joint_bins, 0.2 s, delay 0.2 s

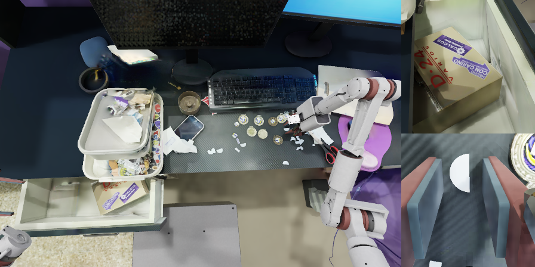R joints 139 -75 -89 -75 12 124 -99, 537 -417 16, 0 0 -100, 100 6 0, 22. L joints -106 -73 50 -96 -93 145 72, 327 449 118, -16 -91 -39, -98 17 -1, 78. Camera 347 -52 704, 25 -4 -97, -4 -100 3

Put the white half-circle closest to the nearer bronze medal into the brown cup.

128 128 128 127 128 128 128 69 128 128 128 128 128 128 128 253
